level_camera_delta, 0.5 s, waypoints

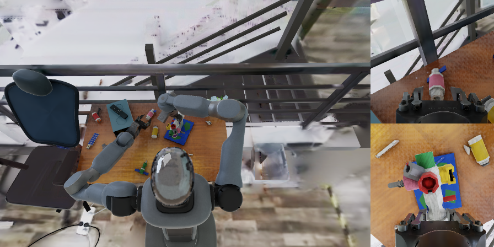R -47 1200 682, 16 96 22, -81 1 58, 37. L -269 1330 776, 31 48 82, 85 24 -47, 55. Camera 1370, 0 88 48, 100 0 0

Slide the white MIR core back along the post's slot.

R502499506501519500463 L500500500500500500501
